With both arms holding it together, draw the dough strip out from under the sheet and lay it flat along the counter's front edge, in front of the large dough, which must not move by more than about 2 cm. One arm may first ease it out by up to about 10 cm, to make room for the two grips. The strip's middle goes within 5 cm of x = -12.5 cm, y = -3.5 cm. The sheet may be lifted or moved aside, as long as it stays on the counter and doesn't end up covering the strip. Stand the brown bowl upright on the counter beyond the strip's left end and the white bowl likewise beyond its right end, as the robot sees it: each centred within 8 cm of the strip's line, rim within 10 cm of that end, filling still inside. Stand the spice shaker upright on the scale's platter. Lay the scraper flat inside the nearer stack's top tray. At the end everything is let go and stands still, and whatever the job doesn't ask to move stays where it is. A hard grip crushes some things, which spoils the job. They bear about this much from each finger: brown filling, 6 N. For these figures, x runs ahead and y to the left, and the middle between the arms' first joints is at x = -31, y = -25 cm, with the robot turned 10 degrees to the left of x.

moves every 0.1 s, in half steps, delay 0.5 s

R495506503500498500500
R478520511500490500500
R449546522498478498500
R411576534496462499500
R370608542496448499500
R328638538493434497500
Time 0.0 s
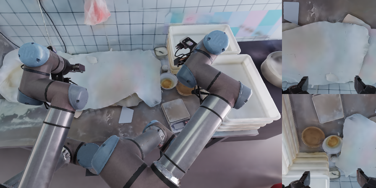C560 R557660385496588548400499493088 L413660375496588548400499493088

R287666526493422497500
R323634513495436497500
R296650492495430497500
R274664462495422495500
R317632461495438497500
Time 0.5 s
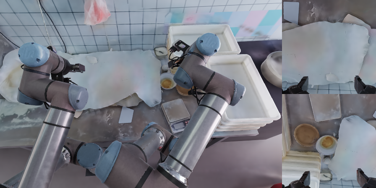C560 R548668388490588546402500480088 L413660375496588548400499493088

R292650429495428495500
R281662393495422495500
R324632407497438496500
R315644372497430495500
R320648344497428495500
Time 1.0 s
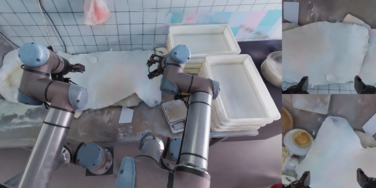C560 R518690390476590537416500446088 L413660375496588548400499493088

R360616369497442496500
R365620345497440496500
R380614336497440496500
R393610330497442496500
R411598340499448496500
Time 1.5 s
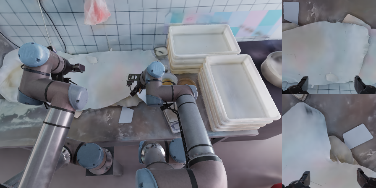C560 R488712377467591524441500419088 L413660375496588548400499493088

R438576372499460496500
R462550412500472498500
R479530447500484498500
R490516471500492498500
R495508487
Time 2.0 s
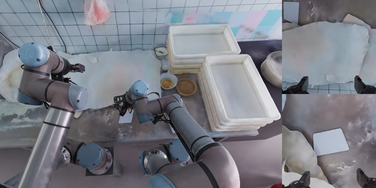C560 R468730354463592512469500405088 L413660375496588548400499493088

R499504494
hold
hold
hold
hold
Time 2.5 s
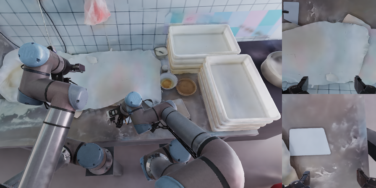C560 R462737341463593506483500401088 L413660375496588548400499493088

R497508507500500500460
R497516515500500500460
R496524521500500500460
R495528525
R496532529500500500471
R494532530500500502486
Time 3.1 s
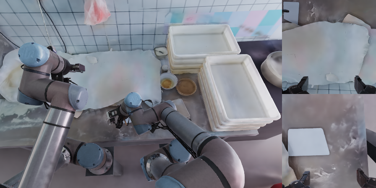C560 R462738340463593506484500401088 L413660375496588548400499493088

R494534530
R494534530
R494534530
R496534529
R496532529
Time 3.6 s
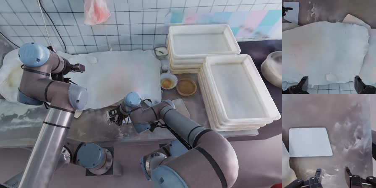C560 R461741343464593506484500401048 L413660375496588548400499493088

R494532532
R494532532
R492530532
R495524525
R495522525
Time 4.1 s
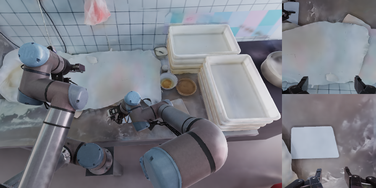C560 R460747347463593506484500401046 L413660375496588548400499493088

R495520524
R496518523
R496518521
R496518519
R495518517
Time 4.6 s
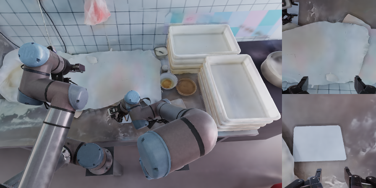C560 R459751351463593506484500401046 L413660375496588548400499493088

R495516515
R495516513
R494514511
R494514509
R493512507
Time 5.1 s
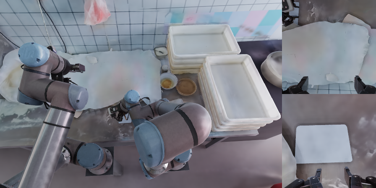C560 R459755354463593506484500401046 L413660375496588548400499493088

R493512505
R493510505
R495508503
R495506503
R495506503
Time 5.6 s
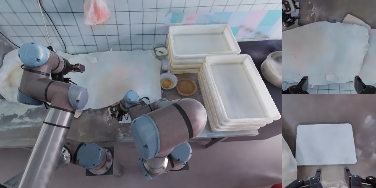C560 R458757355463593506484500401046 L413660375496588548400499493088

R495506503
R497506505
R497506505
R497506505
R496504503
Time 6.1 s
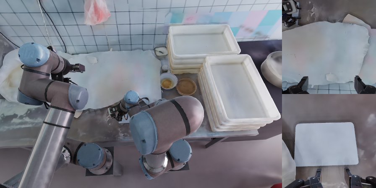C560 R457759356463593506484500401046 L413660375496588548400499493088

R496504503
R496506503
R498506502
R498506502
R498506502
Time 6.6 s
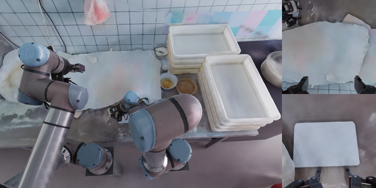C560 R457760356463593506484500401046 L413660375496588548400499493088

R500506502
R500504502
hold
hold
hold
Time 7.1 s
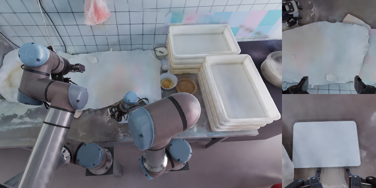C560 R457761356463593506484500401046 L413660375496588548400499493088

hold
R502500502
R504498501
R510498500
R514498497
R524498497500506498500
R531498500499512496500
R538498505499522494500
R540498508499532494500
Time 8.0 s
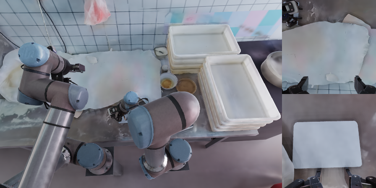C560 R457762356463593506484500401046 L413660375496588548400499493088

R543498512499538494500
R546498513499542494500
R545498511499544494500
R547498511499546494500
R547498509499546494500
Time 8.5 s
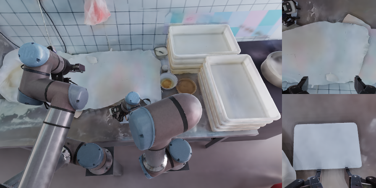C560 R460762356464593507479500402046 L413660375496588548400499493088

R546498507497546495500
R548498505497544496500
R547498503497544496500
R547498499497544496500
R546498497497544495500
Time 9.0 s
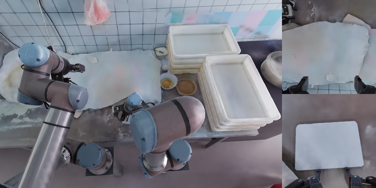C560 R467762358470594513459500409046 L413660375496588548400499493088

R545498493497546495500
R545498489497546495500
R544498485497546496500
R543498481495546497500
R543498479495546497500
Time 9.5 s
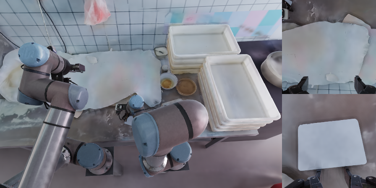C560 R474762358476595518439499421046 L413660375496588548400499493088

R542500477495548497500
R540500476495548497500
R540500474495548497500
R537500470495546497500
R535500469495546497500
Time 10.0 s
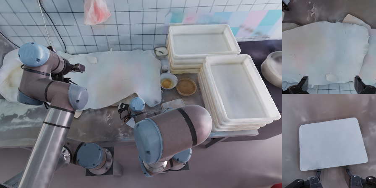C560 R481762356483596521422500437046 L413660375496588548400499493088

R532498467495546497500
R532498465496546499500
R529498464494546499500
R529498462494546499500
R525500460494544499500
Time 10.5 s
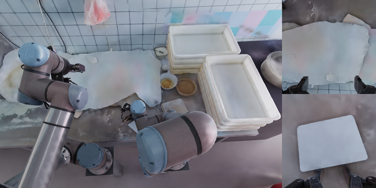C560 R487762353490597522409500458046 L413660375496588548400499493088

R522500459494544499500
R516500458494532499500
R512498457494522499500
R507498456494512499500
R503498455494506499500
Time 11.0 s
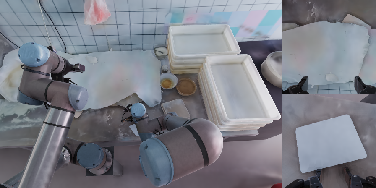C560 R492762347496598521402500481046 L413660375496588548400499493088

R503500455
R501500453
R501500453496500501500
R501500453494500501500
R501498465
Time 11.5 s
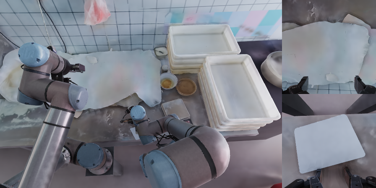C560 R494762341499598518400500497046 L413660375496588548400499493088

R500498469
R499498476
R499494486
R499488494
R498476498
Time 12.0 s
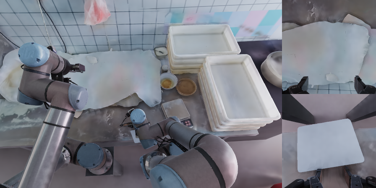C560 R494762334500599515400500498046 L413660375496588548400499493088

R498466502
R497456505502500500487
R496452503502500500487
R496450503502500500487
R498448502
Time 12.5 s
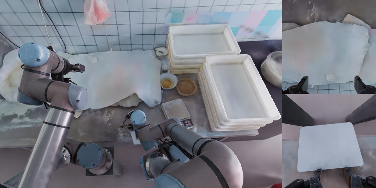C560 R495761331500599513400500498046 L413660375496588548400499493088

R498460502
R498472502
R498482502
R498490502
R498494502
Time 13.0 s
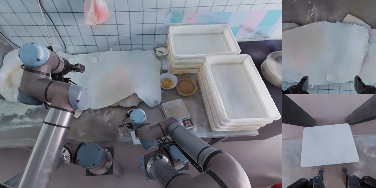C560 R495756331500599514400500498035 L413660375496588548400499493088

R498496500
hold
hold
hold
hold
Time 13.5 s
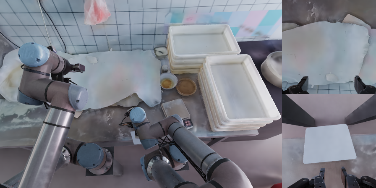C560 R495752331500599514400500498033 L413660375496588548400499493088

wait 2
R502502498498498498500
R502504487496494493500
R504510471497486484500
R507514454495476475500
R510518439496466462500
R514518428499454453500
R517516423501444445500
R519512423508436437500
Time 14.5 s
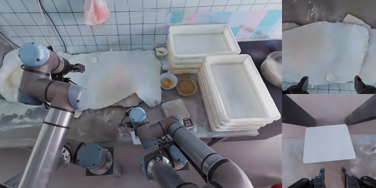C560 R494752331501599514400502496033 L413660375496588548400499493088

R518504427515428434500
R515496434523422432500
R507486442529418433500
R494478448536414438500
R482474453540414443500
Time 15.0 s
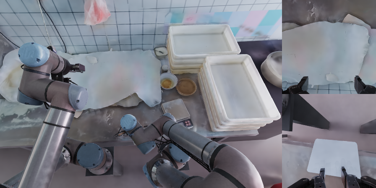C560 R496754322518597514405520478033 L413660375496588548400499493088

R471470457543416451500
R463470458543420459500
R460470461538428468500
R462474465532440475500
R468482472523456483500
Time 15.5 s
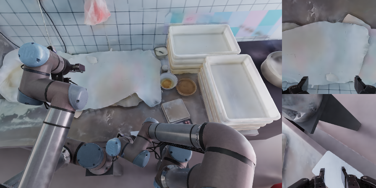C560 R498753312540584536433554449033 L413660375496588548400499493088

R478488480516472489500
R487494488509484494500
R495496493505492497500
R497498496
hold
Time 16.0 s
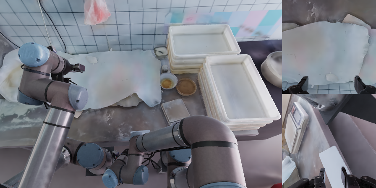C560 R493749306535565567469576443033 L413660375496588548400499493088

hold
hold
hold
hold
R503512504
